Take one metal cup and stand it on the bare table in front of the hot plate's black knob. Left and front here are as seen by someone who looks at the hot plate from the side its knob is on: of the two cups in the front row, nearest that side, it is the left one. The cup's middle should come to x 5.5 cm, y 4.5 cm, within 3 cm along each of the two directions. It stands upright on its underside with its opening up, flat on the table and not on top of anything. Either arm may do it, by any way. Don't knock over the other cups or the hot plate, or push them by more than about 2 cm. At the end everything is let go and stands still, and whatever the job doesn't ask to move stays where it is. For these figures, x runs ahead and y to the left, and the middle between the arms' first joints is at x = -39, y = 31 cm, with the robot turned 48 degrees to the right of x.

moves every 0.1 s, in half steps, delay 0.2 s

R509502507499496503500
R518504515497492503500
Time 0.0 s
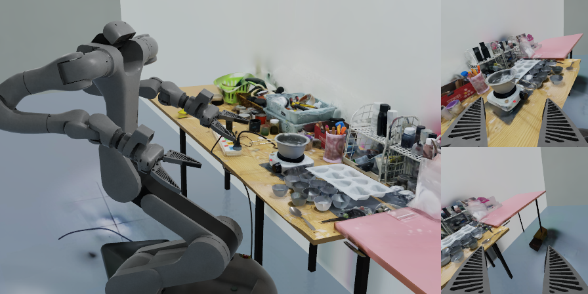C520 R481661614587537466455527415119e323621661 L524662735587536466456526414119e371621797

R524502519497490503500
R526504518497490503500
R517500513499494503500
R517500511499494503490
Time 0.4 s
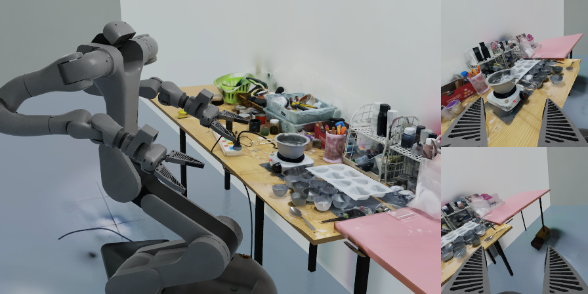C520 R484662616587538470459525412119e325624658 L524662735587536466456526414119e371621797

R521502516497492503490
R524502519497490503500e515520454
R525502521497488503500e517518449
R524504519497488503500
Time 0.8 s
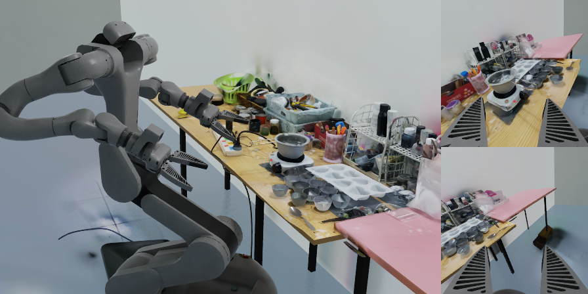C520 R488663619588540474463523410108e328628653 L524662735587536466456526414119e371621797

R524506519497490503500
R523506515497492503500
R521506518498492505495
R524506519498490505495e528518454
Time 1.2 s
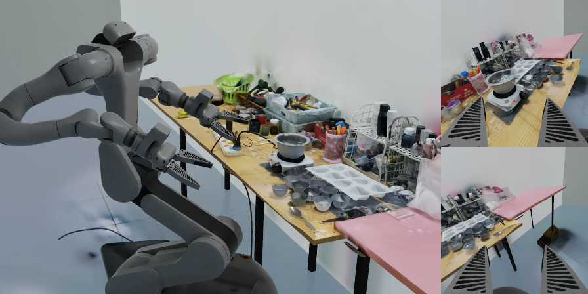C520 R492663623589541479469520407108e332632645 L524662735587536466456526414119e371621797

R526502518497490503500e528516449
R525504516495490504500
R524506519497490503500
R524504519497490503500
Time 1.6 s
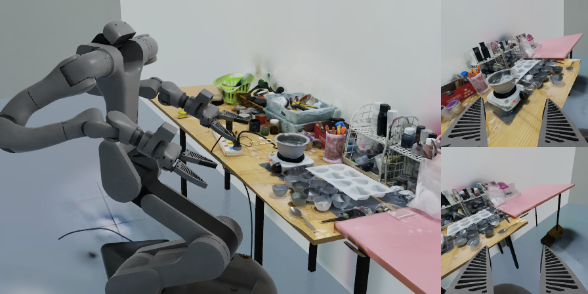C520 R497665627588544484474518405103e337637637 L524662735587536466456526414119e371621797

R521504516497490503500
R523504515497490503494
R523506517498490505494
R526506518497490503500e541510455
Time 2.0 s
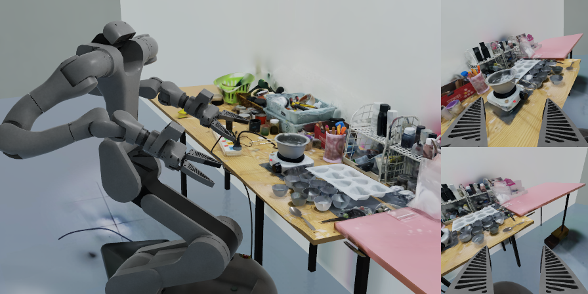C520 R501665630588546489480515403101e344640631 L524662735587536466456526414119e371621797

R525504516495490504500e539506456
R525504516497490503500
R525502516497490503500
R523504515497492503500
